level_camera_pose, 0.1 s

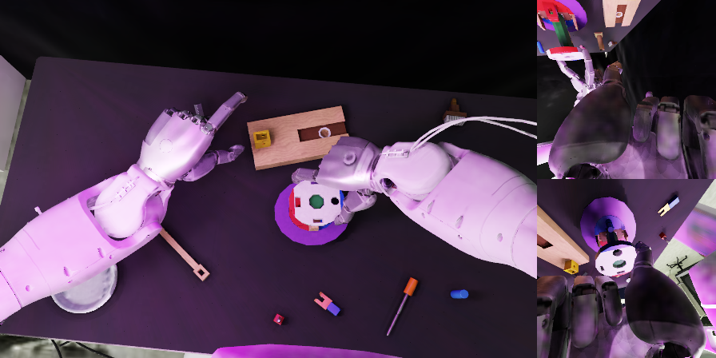R 102 808 182, -13 98 -12, 68 0 -73, 87, tips -61 -47 200, -60 -154 199, -24 -78 97, -4 -79 90, 16 -86 80. L -57 727 287, 60 58 55, 8 -73 68, 79, tips -55 57 197, -55 150 197, -24 82 99, -5 83 92, 16 87 82. Camera 953, 0 97 26, 100 0 0
R525702295487598488568500427087t500500500i500500500m500500500r500500500l500500500 L486682322560558555508427568079t500500500i500500500m500500500r500500500l500500500

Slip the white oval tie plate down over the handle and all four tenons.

R525703295487598488568500427044 L486682322560558555508427568081i500499500
